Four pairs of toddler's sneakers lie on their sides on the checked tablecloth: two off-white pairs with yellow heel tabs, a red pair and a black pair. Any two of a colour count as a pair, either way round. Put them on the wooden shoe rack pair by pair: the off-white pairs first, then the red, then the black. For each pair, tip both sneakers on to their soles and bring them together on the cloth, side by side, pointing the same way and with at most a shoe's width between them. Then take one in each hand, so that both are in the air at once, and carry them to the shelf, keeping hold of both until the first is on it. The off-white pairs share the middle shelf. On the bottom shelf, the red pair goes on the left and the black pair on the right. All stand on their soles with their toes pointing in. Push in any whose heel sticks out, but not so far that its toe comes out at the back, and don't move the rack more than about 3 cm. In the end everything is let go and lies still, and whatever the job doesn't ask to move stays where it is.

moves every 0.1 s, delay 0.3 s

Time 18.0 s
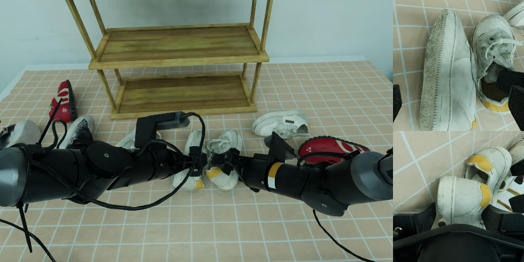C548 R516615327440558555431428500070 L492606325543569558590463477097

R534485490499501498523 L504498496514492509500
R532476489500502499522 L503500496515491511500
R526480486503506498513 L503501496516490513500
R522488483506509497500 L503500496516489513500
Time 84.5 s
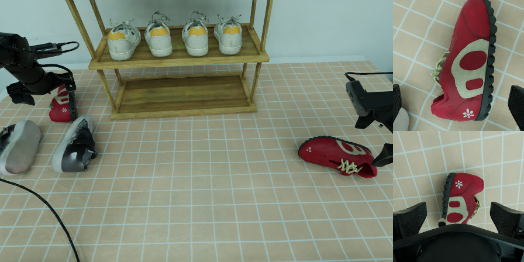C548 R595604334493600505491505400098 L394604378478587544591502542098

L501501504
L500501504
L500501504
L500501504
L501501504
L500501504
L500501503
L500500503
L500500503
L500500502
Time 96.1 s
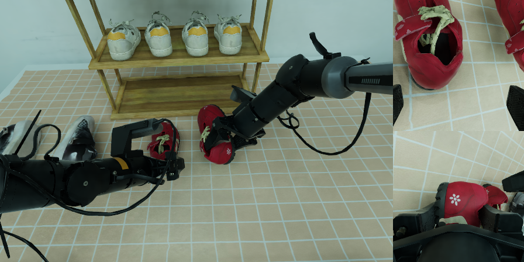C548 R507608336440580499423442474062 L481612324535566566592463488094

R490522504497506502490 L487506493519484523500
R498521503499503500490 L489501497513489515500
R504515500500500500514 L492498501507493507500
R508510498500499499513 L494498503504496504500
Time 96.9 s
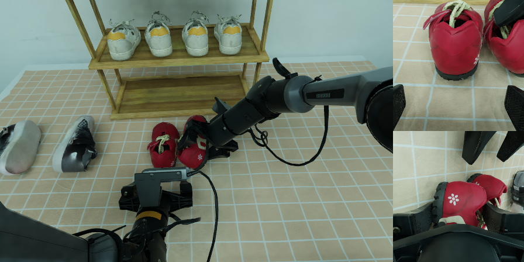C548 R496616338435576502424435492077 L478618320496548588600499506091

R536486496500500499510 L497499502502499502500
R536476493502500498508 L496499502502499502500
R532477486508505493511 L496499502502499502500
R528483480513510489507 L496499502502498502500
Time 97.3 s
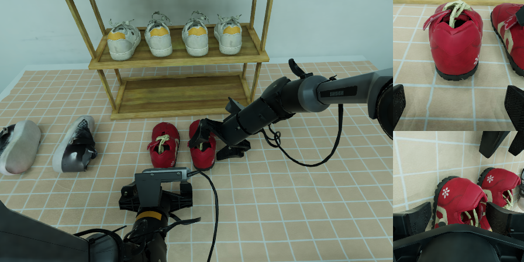C548 R505616340435576505424435494088 L478618320496548588600499506091

R527497476521517484500 L496500502502499502500
R527507476527521480500 L496499502502499502500
R527513477531521479500 L497499503503499502500
R527513479533520479500 L497499503503499502500
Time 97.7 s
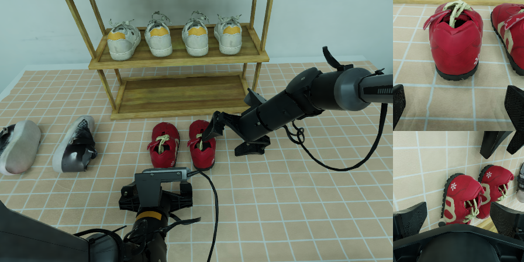C548 R514608336442579520419442494098 L478618320495548588600499506091

R527512483534516479494 L497499503502499502500
R527510486534513479494 L497499502502499502500
R524507489534509477495 L497499503502499502500
R522507490534506475500 L497499503502499502500
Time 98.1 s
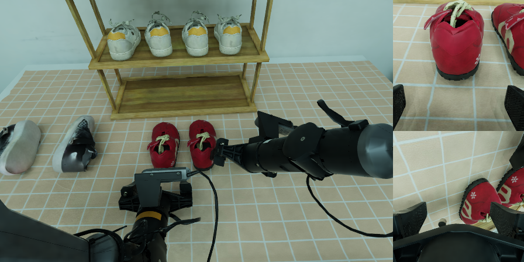C548 R521614327468576557407464495096 L478618320495548588600499506091

R519505492527503477500 L497499502502499502500
R516502494522501481500 L497499502502499502500
R511500497513500488500 L497499503502499502500
R508500498507500493500 L497499502502499501500
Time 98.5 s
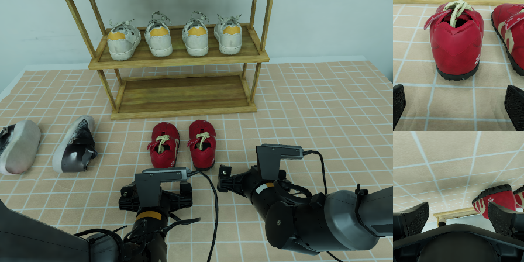C548 R526616324489555583401489494091 L478618320495548588600499506091

R506500498502499497500 L497499502502499501500
R505502498 L497499503502499502500
R505502498 L497499503502499502500
R505502498 L497499502502499502500
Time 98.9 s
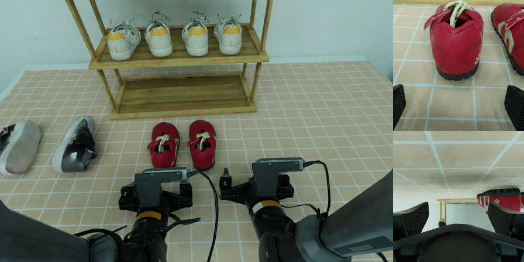C548 R527616324493546589400498494091 L478618320495548588600499506091

R504502498500499497500 L497499502502499501500
R504502498500499497500 L497499503502499501500
R504502498500499497500 L497499503502499502500
R504502498500499497500 L497499502502499502500
R504502498500499497500 L497499502502499502500
R504502498500499497500 L497499502502499501500
R504501498500499497500 L497499503502499501500
R504501498 L497499503502499502500
R504502498 L497499502502499502500
R504501498 L498500510505498502500
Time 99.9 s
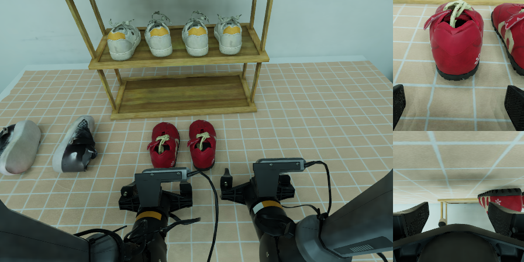C548 R528616324494546589400498494091 L478618320495548588600499506091

R504501499 L499501518507497502500
R504502498 L498503533508497502500
R503501498 L498503545509497501500
R503501498 L497503545507498501500
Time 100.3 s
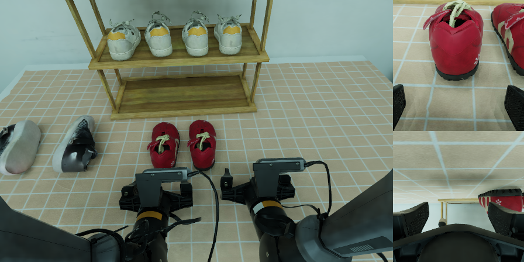C548 R528616324494546589400498494091 L479619321494547588600500506091

R504501499 L496503540506499501500
R504501499 L496502528504500501500
R503501498 L497502519
R503501498 L499501510501500501460
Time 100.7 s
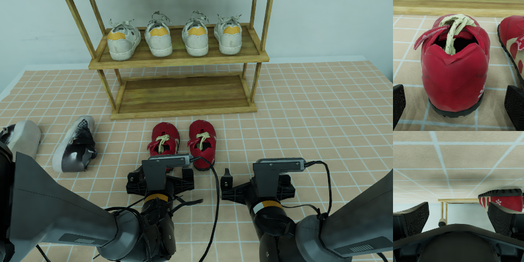C548 R528616324494546589400498494091 L477621334492542591600500509091

R503501498 L499502505501500501460
R503501498 L499502503501500501460
R503501498 L498502503501500502460
R497501499501499499500 L498494503501500502460
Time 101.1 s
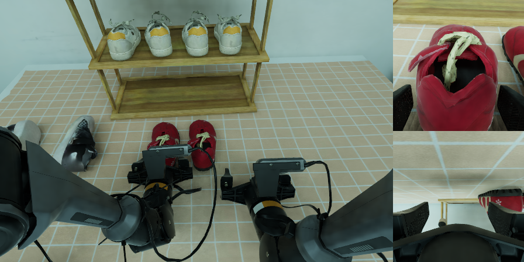C548 R528616324494546589400498494091 L477620338492540591600499509065

R491501499 L499485503501500502460
R478499500502497500500 L493471503
R467497501504496501500 L486457503
R454500506505495500500 L465460502
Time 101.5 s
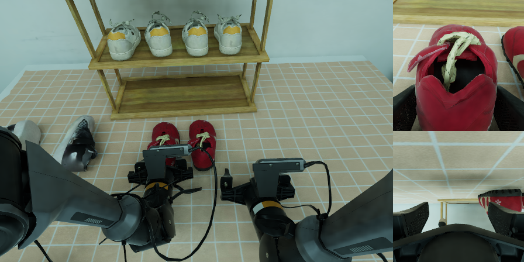C548 R527616323494546588400499493091 L477620338492541591600500508065

R446503511506494499500 L445471501502498502490
R452508523506496498505 L439485505504498502490
R461511532505497497505 L446491510507499502490
R477510537503498497500 L462492519511501501490
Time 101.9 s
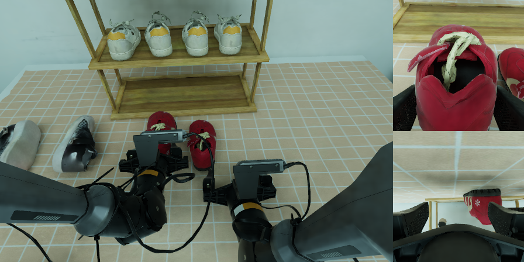C548 R513617324489543590401497489091 L470608338493541591600500508065

R488508539502498497500 L472491526513502501490
R495506530501498498500 L482490527513502501490
R496506521500498498500 L488493523510502501490
R497504511500497499460 L492495514507501501490
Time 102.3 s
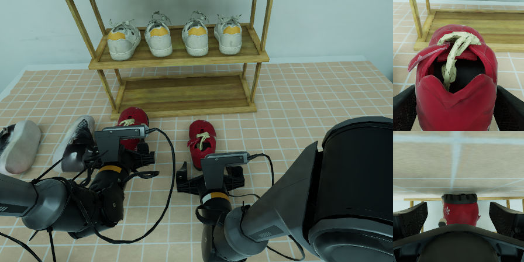C548 R503620335488539591401498488096 L455607342492536593600500509065

R497502505500497499460 L496495508505500501490
R498502502500498499460 L498494505504500501490
R499502501499498499460 L498494504504499500490
R499496501499499499460 L498494504504499500490
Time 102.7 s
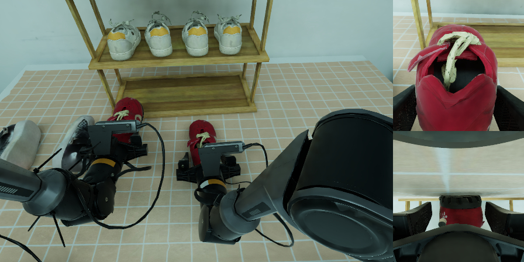C548 R502620340488539591401499487066 L452607346493531595600501507065

R499491502499499499460 L498494504504500500490
R499476502 L498494511504499500490
R499462502501499500490 L498494518504499501490
R499459504 L497494524504499501490
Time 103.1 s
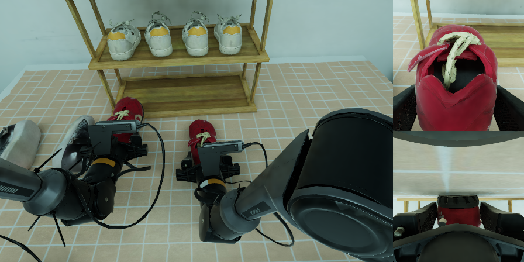C548 R502620339488539591401500487066 L452607346493531595600501507065

R500462505503500500490 L497496526
R500476504 L498497518
R500485503 L499498511
R500490503 L499498505
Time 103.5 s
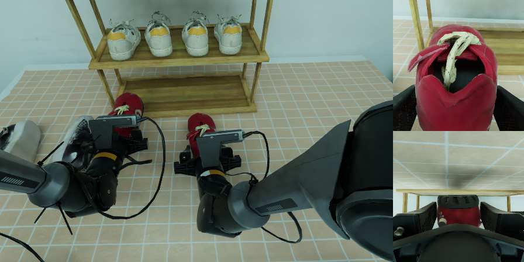C548 R502611339487540591401500486066 L451606352492529595600500508065

R499492503 L500497504
R499491503 L500497504
R499491503 L500497504
R499491503 L499497504
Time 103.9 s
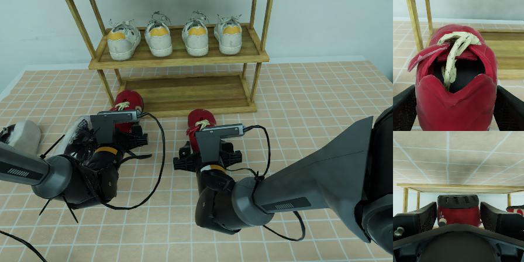C548 R502609340488540591401501486066 L451606354492530595600500508065

R499491503 L499497504
R499491503 L499497504
R499492503 L500497504
R499494503 L500497504
R499497502 L500497503
R499498501 L499496503
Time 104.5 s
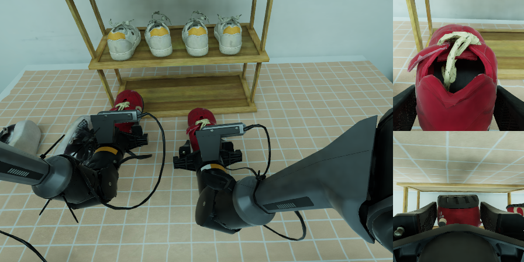C548 R502608340488539591401501487066 L451606354493530595600501507065

R499498501 L499496503
R499498501 L499496503
R499498501 L499496503
R499498501 L499496503
R498499500 L499496502
L499497502
L499497501
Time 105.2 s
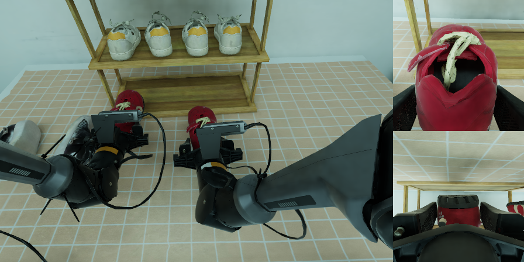C548 R502607340488539591401500487066 L451606354493529595600501507065

L499498501
L499498501
L499498501
L499498501
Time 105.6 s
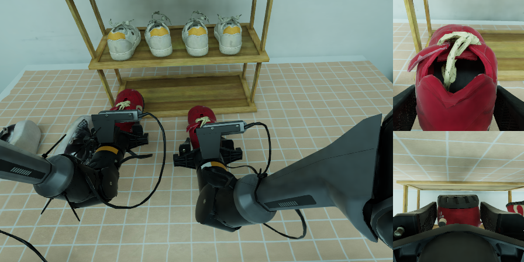C548 R502607340488539591401500486066 L451606354493528596600501507065

L500498501
L500498500
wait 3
R498498505503500500490 L500499510
R495497509506500500490 L500499520
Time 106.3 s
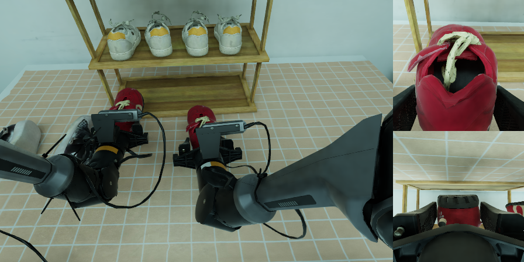C548 R502607340488539591401500486066 L451606355493528596600501507065

R488494518511500501490 L499501543
R484494525515501501490 L499505559
R480494531513501501490 L499512568498502500490
R479495534510502501490 L500517568498502500490
R481497531505502500490 L500522560497502500490
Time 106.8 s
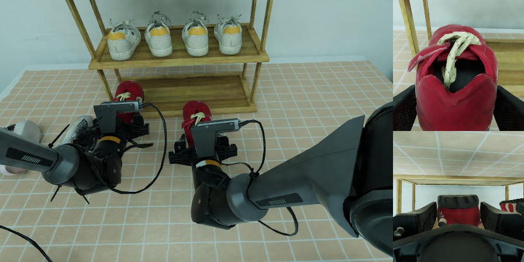C548 R497605344485530594401501484066 L450605367491525596600501509065

R484499527503502499490 L500525552496502500490
R491502518 L500525539495502500490
R497506511 L501525529494502500490
R502509505497502498490 L501523518494501500490
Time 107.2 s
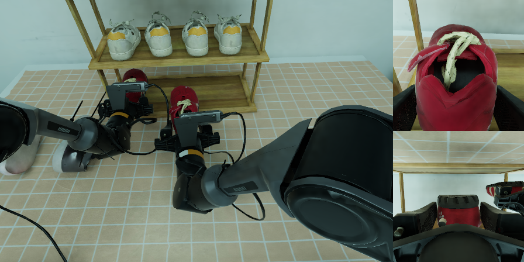C548 R488603354485520597401500485066 L448611388492526596600500508065

R504509503497502499490 L502520510493501500490
R505509502497502499490 L502515505494501500490
R505508502 L501510502495500499490
R505508502 L500507500497500499514
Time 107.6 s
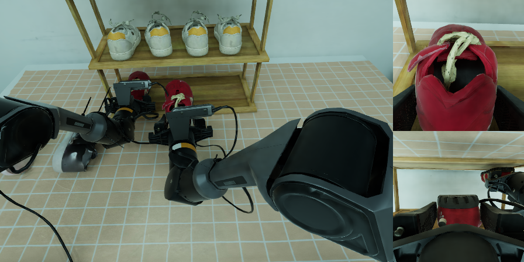C548 R486602356486520597401501485066 L448618396493531595600501507065

R505508502 L500507498497500499513
R504508502 L501506489497500499512
R504508502 L501505481497500499500
R504506501 L501500464496500499500
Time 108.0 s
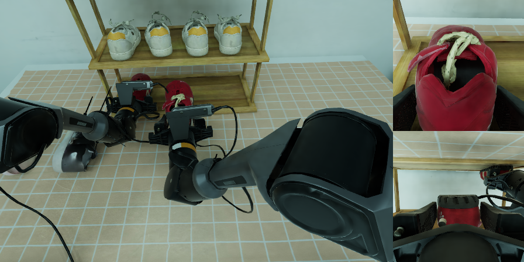C548 R486602356486520597401501485066 L448619397494532594600502506077

R503505501 L502493452497500498500
R503504501 L496478451493502496500
R503504501 L488467455489503494500
R498504506 L468459465481503493506
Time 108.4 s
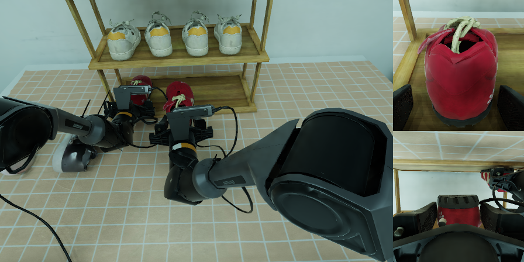C548 R487603356486521597401501486066 L448619388493535594600502506078

R494504511 L452459472475504494506
R481505527 L436470473470503496507
R471506541 L429480473468503498500
R467510555 L426490472467501499506
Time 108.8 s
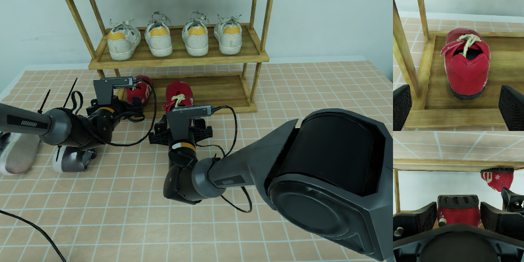C548 R485603358486521597401501486066 L440603378498546589600495505083

R468513562498500500490 L424496472466500500500
R480519562 L422504470465498500506
R490523560 L421509469464497499505
R498526551497500498490 L423520468463496499506
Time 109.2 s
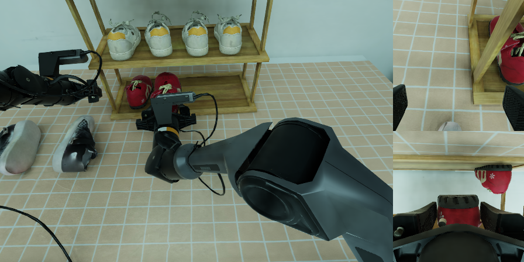C548 R474604373487520597401500486066 L414596371499571570600495506090

R501527543496499498490 L426527466462495498500
R500526530494499499490 L441527468467495498500
R499524521493498499490 L454525470472496498500
R498520511494498500490 L476517477481497498500
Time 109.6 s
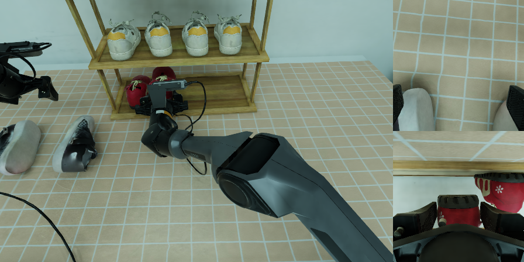C548 R471612391488521597401501487066 L386597364495591542599499513097

R497517506494498500490 L491511484488498498500
R498511503496499501514 L501506489493499498500
R498507501497499501512 L504504491495500497500
R498506499498499500511 L505504492495500497500
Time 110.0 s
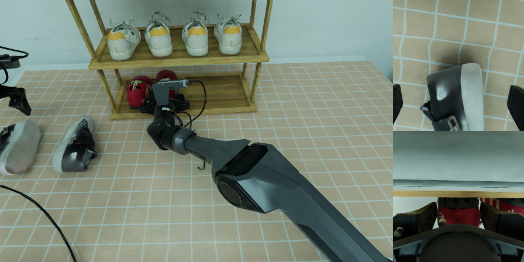C548 R471618397487527595401501487066 L372603358494597522598503517097

R499507497 L506504492495500497500
R499507495 L506504492496500497500
R499507492 L506504492496500497500
R499504493 L506504492496500497500
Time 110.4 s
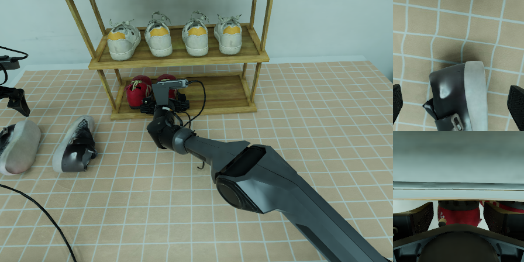C548 R471618397488527595401501487078 L372603358494598521598503517097

R497500495 L506504492496500497500
R497498497 L506504492496500497500
R497499497 L506504492496500497500
R498499498 L505504493497500498500
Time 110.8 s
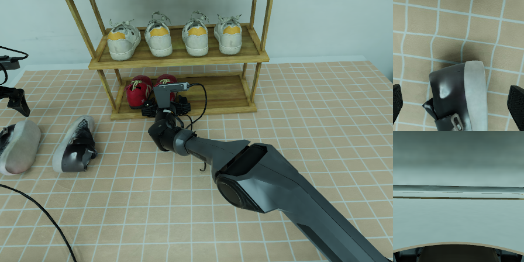C548 R472620396488529595401501487078 L372603358494598521598503517097

R498499498 L504503495
R497499497 L503502497
R497499497 L503501498
R497499497 L503501498
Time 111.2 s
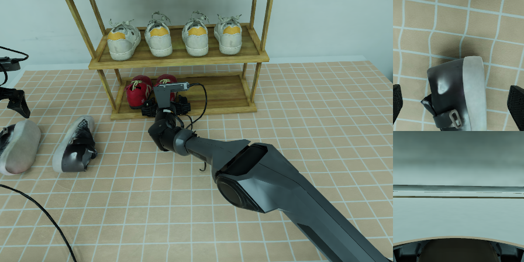C548 R472620396488529595401501487078 L373604356495598518599502517097

R497499497 L503501499
R498500497 L503501499
R498500497 L502500499
R498500498 L502500499
R497500497 L502500499
R497500497 L502500499
R497500497 L503500499
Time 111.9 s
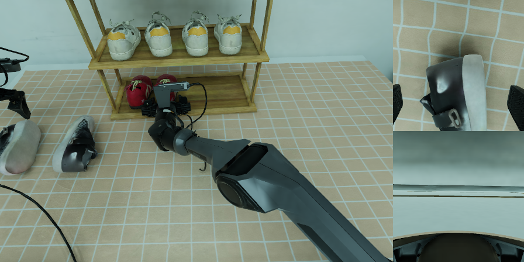C548 R472620396488529595401501487078 L373604356495598518599502517097

R497500498 L503500499
R498500498 L502500499
R498500498 L502500499
R498499492 L502500499
R499499485 L503500499
R503495469 L502500499
R506491455499499501500 L502500499
R522482450496498500500 L502500499
R536475451494497500500 L502500499
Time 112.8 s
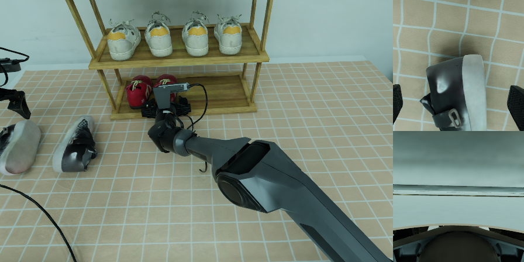C548 R473620392488530595401502487078 L373604356495598518599502517097

R557471458491497500500 L502500499
R573470465489497500500 L502500499
R581473468489497500507 L502500499
R583476467489497500507 L502500499
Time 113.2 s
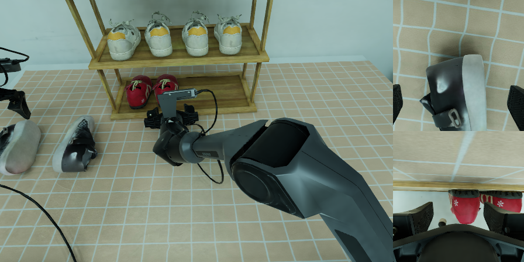C548 R482612375485536592401502483078 L373604356495598518599502517097

R581479465490498500506
R580480463491498500500
R578482463492499500500
R576484464493499500500
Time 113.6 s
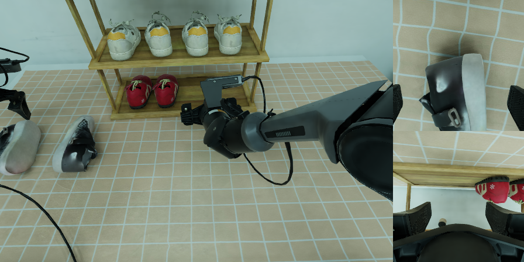C548 R510601366484545588402501481085 L373604356496598518599501517097

R559490470493500500500
R544496476494500499500
R523502485495499499500
R511506490496499500500
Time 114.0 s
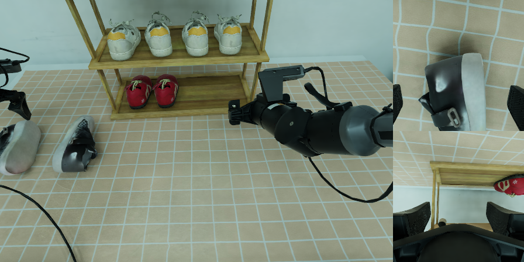C548 R536592356484549585402499482086 L373604356496598517599501517097

R503507494496500501500
R502507495497500501500
R502507496
R502507496
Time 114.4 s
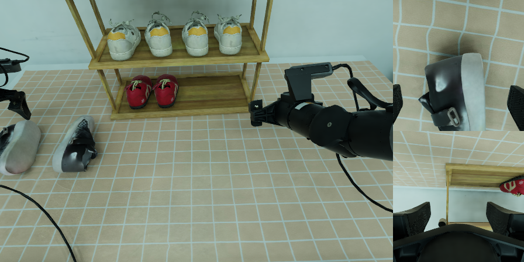C548 R541591354483551584402500481086 L373604356496598518599501517097

R502507496
R502507496
R503506496
R503506496
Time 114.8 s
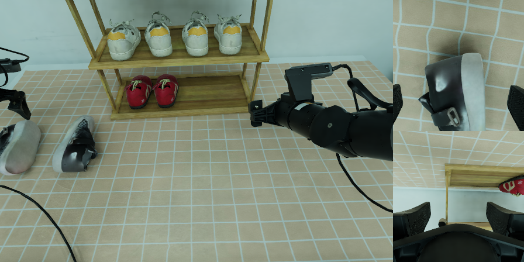C548 R541591354483551584402499480086 L373604356496598518599501517097

R502507496
R502507496
R502507496
R502507496 L499505501499499500500
R502507496 L499511502499497500500
R502507496 L498523503499497500500
R502507496 L498535505499497500500
R502507496 L497540506
R502507496 L497539507
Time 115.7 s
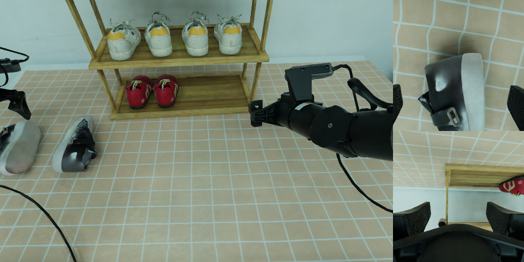C548 R541591354483551584402499481086 L373605356496598517598501520097

R502507496 L498527507
R502507496 L498518506
R502507496 L499510505501501500460
R502507496 L499506505501501500460
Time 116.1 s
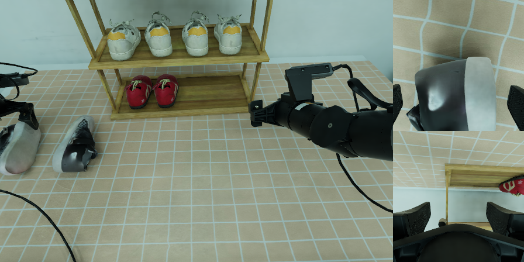C548 R541591354483551584402499481086 L373616356496599515598501521097

R502507496 L499505504500501500460
R502507496 L499504504500501501460
R502507496 L499497504500501501460
R502506497 L499491504501501501460
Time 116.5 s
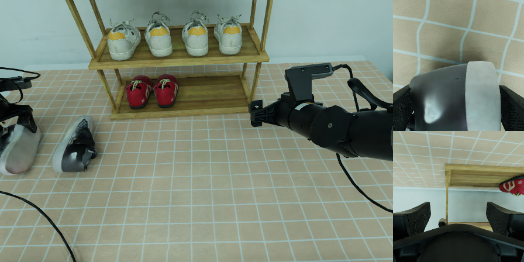C548 R541591354483551584402499481086 L373617356496599516598500522074

R502504498 L500479500500505501490
R501502499 L502469495500509501490
L506470483499522501490
L509476474499534501490
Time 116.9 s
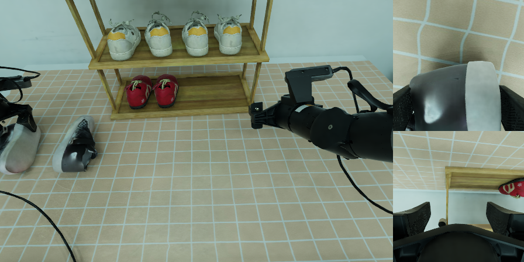C548 R541592353483553583402499481086 L373616356496599516598500521074

L512489464498544501490
L513499458497550501490
L514504457498553501490
L514505459500554500490
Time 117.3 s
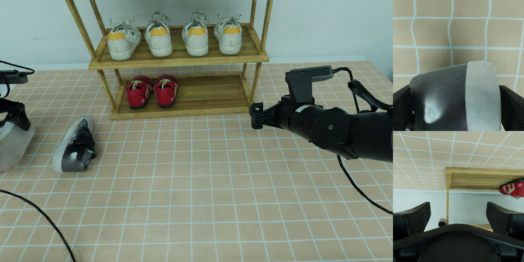C548 R541592353483553583402499481086 L376608350501599514600500491074

L513505461501554500490
L512505463503554500490
L511506466504551500490
L510507469504547500490
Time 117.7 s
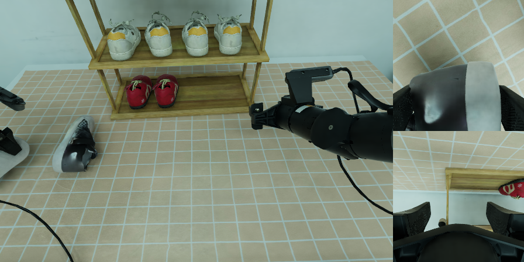C548 R541592353483553583402499481086 L382610334510599508578497437074

L507507479504535500490
L504506487504524500490
L500503496503512501490
L498501500502505501490
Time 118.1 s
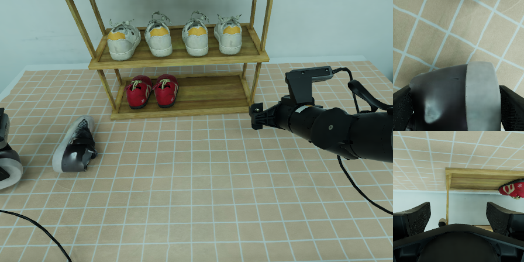C548 R541592353483553583402499481086 L387613323516599503535497406074

L497500502
L497500503
L497500503
L497500502
